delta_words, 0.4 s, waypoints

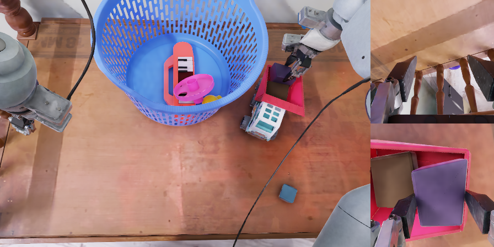R 360 746 464, -16 99 -2, 21 5 98, 56. L -307 606 241, -24 96 16, -40 6 -92, 59. Camera 865, 5 93 36, 100 -5 0

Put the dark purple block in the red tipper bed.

R left 1 down 13 near 1 tipaway 0 close 42 L right 0 tipaway 0 open 1
